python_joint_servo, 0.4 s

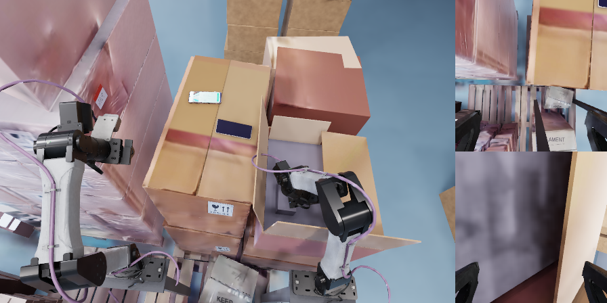R joints 23 113 58 -46 41 25, 292 -306 29, 11 -66 -74, -1 -75 66, 89. L joints 13 75 91 -78 6 12, 278 354 321, 48 0 -88, -1 -100 0, 90. Camera -83 3 966, 52 3 -86, 8 -100 1
right.servo_j([0.398, 1.973, 1.004, -0.802, 0.707, 0.435])
right.gripper.move(0.089)
left.servo_j([0.220, 1.301, 1.587, -1.365, 0.108, 0.202])
left.gripper.move(0.090)

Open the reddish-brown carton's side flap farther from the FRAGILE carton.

right.servo_j([0.197, 1.915, 0.832, -0.527, 0.885, 0.171])
right.gripper.move(0.090)
